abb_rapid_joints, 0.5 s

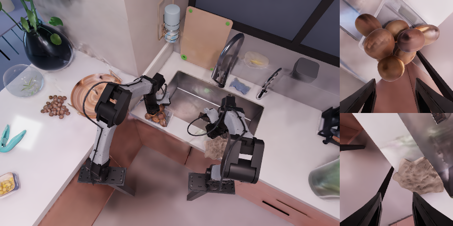R joints -7 83 46 -51 -9 -37, 232 -253 194, 6 14 -99, 50 -86 -9, 43. L joints -26 129 91 -51 0 44, 376 63 128, 1 -1 -100, -94 -33 -1, 52. Camera -141 -50 1094, 46 1 -89, 7 -100 2
T_ROB_R: MoveAbsJ [-6.8,82.7,45.9,-50.5,-8.7,-36.7], vmax, fine, tool0;
T_ROB_R: g_MoveTo 42.7;
T_ROB_L: MoveAbsJ [-26.5,129.3,90.7,-50.7,0.3,44.5], vmax, fine, tool0;
T_ROB_L: g_MoveTo 52.4;

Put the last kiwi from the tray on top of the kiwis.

T_ROB_R: g_MoveTo 41.8;
T_ROB_L: MoveAbsJ [-26.5,121.7,92.1,-58.3,0.1,44.4], vmax, fine, tool0;
T_ROB_L: g_MoveTo 52.1;
